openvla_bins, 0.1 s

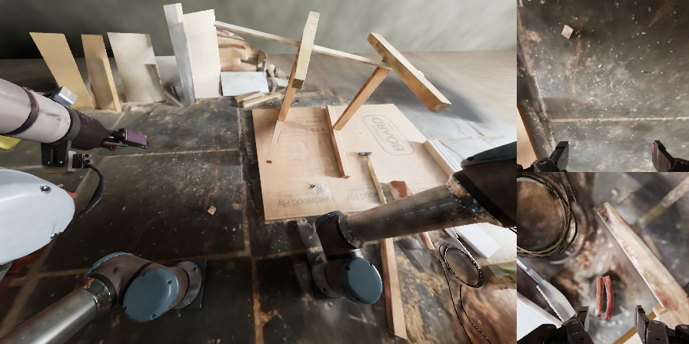R 892 201 671, -3 52 86, -83 -48 27, 52. L -372 -76 425, -4 6 100, -100 3 -4, 88. Camera 771, 3 -51 -86

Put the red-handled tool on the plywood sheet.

128 129 131 128 128 128 152 128 128 128 128 128 128 255
